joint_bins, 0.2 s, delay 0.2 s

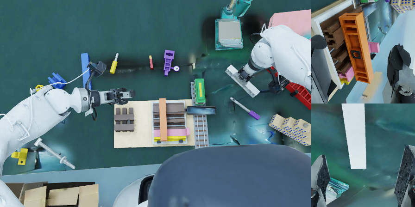R joints 17 -67 -65 -57 -149 19 -45, 510 -312 96, 0 0 -100, -60 80 0, 66. L joints 7 -49 35 -69 -60 -39 -30, 451 123 145, 17 -89 -41, -17 -44 88, 53. Camera 170 52 1050, 26 -2 -97, -7 -100 0

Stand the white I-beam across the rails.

126 128 128 131 128 130 129 141 128 128 128 128 128 128 128 113
